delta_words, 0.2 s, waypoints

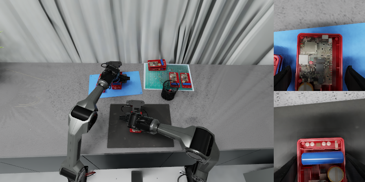R 12 805 363, 3 87 49, 100 0 -5, 60. L -112 788 618, 0 84 55, 100 0 0, 75. Camera 821, 2 83 56, 100 -2 0

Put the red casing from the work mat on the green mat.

R right 12 up 42 away 5 tipaway 2 close 12 L up 2 near 3 tipleft 1 close 1
